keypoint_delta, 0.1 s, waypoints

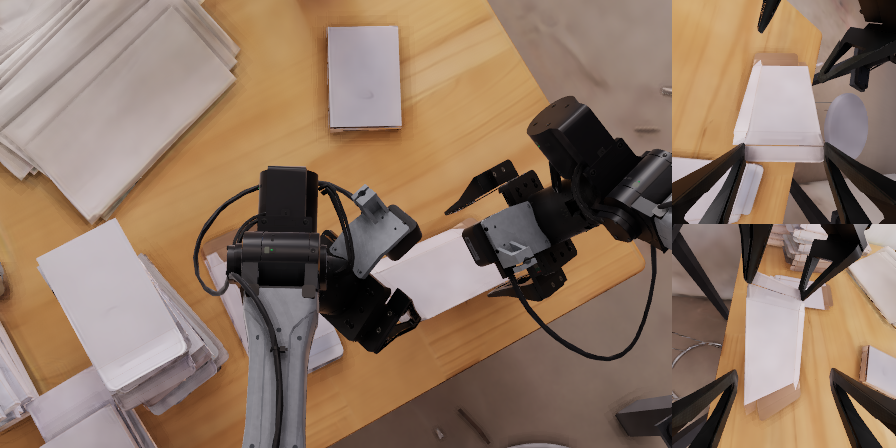R 155 1159 212, -68 69 -23, -46 -16 87, 98. L 51 1149 159, 58 81 0, 62 -45 -64, 82. Camera 1264, 0 98 20, 100 0 0

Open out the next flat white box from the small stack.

R502511495510502493506510503 L500514500500495499508497493
